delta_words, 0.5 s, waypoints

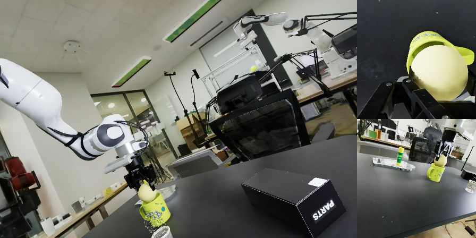R -235 180 739, -1 100 -2, -91 0 41, 64. Camera 309, 2 -4 100, 89 45 0

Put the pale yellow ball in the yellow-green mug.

R right 2 down 34 away 5 tipaway 1 tipright 1 close 34
